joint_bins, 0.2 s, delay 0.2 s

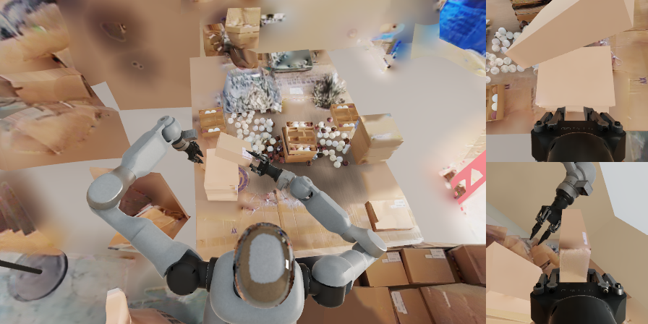R joints -28 49 -23 106 4 2 -13, 544 65 369, 52 85 -1, 55 -33 77, 45. L joints 124 35 -77 -81 -46 21 65, 550 280 306, 14 -33 -94, -99 -14 -10, 35. Camera -108 40 1422, 51 3 -86, 7 -100 0

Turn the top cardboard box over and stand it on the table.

129 128 130 130 134 121 126 0 128 128 128 128 128 128 128 86
